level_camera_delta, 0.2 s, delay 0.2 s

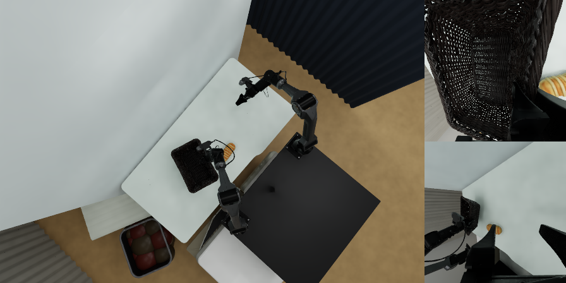R 170 1213 402, -60 69 -39, 50 71 50, 90. L -40 1293 56, -29 96 -6, 85 28 44, 14. Camera 1414, 0 99 13, 100 0 0

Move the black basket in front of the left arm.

R500500500500500500501 L474546446502459502486
